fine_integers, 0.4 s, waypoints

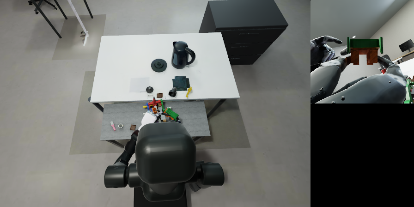R 354 -82 139, 66 53 53, 75 -50 -43, 39, tips -1 96 168, -4 156 182, -10 98 117, -31 99 119, -48 100 120. L 352 -8 190, 62 -66 -42, 28 -32 91, 33, tips -7 111 158, -6 168 168, 8 110 110, 33 113 109, 41 114 111. Camera 40 24 1092, 40 1 -92, -2 -100 -2
35377,-8230,13901,-11686,-833,-17399,3882,-140,9595,16782,-363,15585,18200,-964,9769,11695,-3061,9886,11889,-4783,10038,12040,35211,-757,19044,19030,7432,4903,3349,-675,11065,15799,-640,16825,16751,783,10954,10964,3266,11274,10934,4128,11426,11089

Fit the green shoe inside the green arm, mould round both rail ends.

35377,-8229,13901,-11695,-832,-17400,0,-172,9522,16806,-362,15570,18200,-964,9769,11695,-3061,9886,11889,-4783,10038,12039,36253,-2742,17891,19049,7261,4427,3965,-670,11118,15784,-640,16810,16751,783,10954,10963,3266,11274,10934,4128,11426,11089
